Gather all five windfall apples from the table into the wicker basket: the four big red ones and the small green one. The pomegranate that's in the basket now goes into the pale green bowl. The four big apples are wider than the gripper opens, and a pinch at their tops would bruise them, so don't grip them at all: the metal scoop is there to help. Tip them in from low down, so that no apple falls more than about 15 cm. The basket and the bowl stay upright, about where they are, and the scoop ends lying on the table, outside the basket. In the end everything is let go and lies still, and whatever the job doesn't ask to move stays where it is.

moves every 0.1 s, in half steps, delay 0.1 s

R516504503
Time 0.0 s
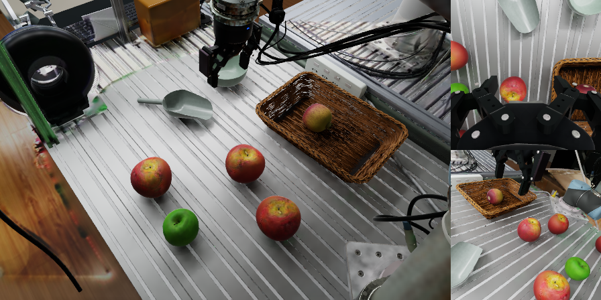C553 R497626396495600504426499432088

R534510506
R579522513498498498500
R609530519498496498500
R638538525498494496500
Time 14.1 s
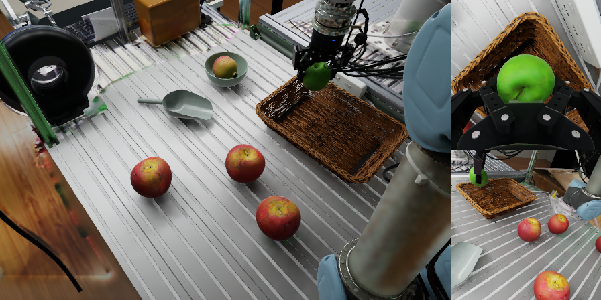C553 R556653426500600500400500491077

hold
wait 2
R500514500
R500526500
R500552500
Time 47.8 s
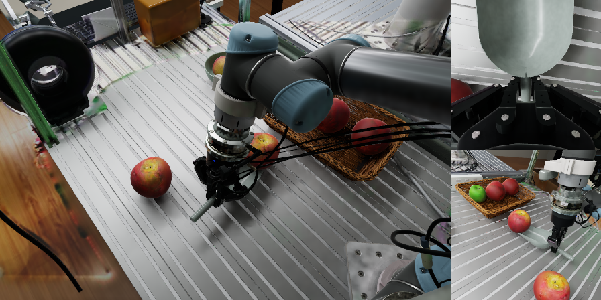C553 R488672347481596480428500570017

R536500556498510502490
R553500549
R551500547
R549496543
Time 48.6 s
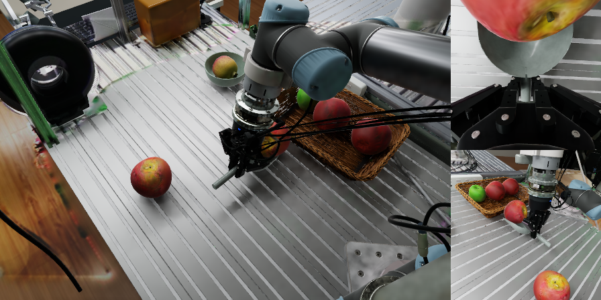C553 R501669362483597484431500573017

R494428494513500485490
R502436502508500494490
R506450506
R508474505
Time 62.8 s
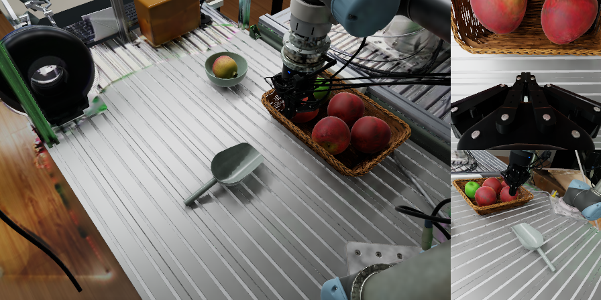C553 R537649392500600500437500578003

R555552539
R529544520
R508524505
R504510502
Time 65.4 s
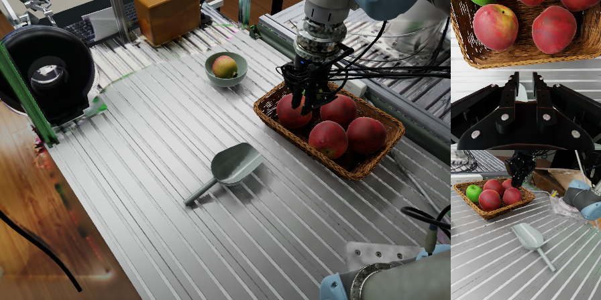C553 R539640387500600500437500578029

R494488496500500500540
R500500500500500500540
R500500500500500500529
R500500500500500500517
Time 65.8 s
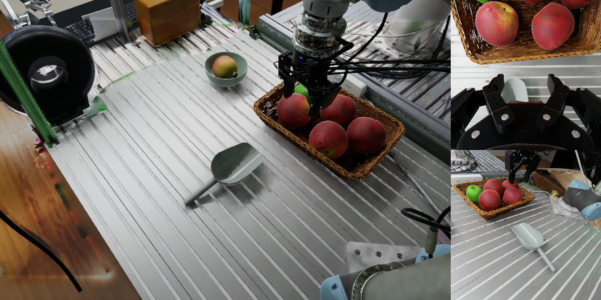C553 R537637386500600500437500578083

R500500500500500500505
hold
hold
hold
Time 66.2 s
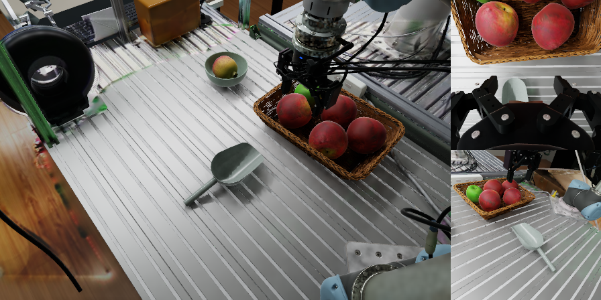C553 R537637386500600500437500578088

hold
hold
hold
hold
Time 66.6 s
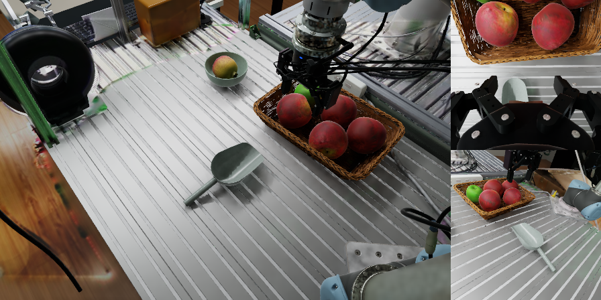C553 R537637386500600500437500578088

hold
hold
hold
hold
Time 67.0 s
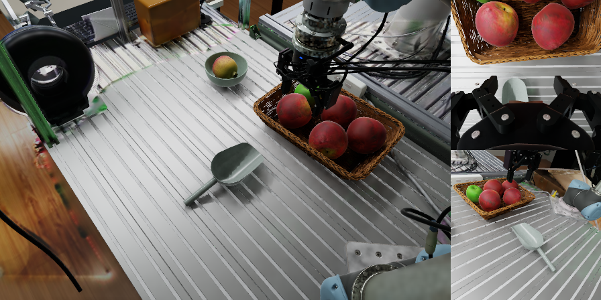C553 R537637386500600500437500578088

hold
hold
hold
hold
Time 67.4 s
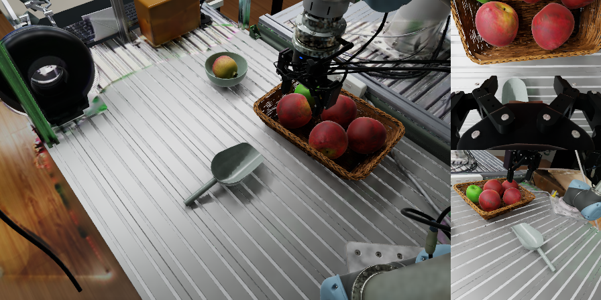C553 R537637386500600500437500578088

done
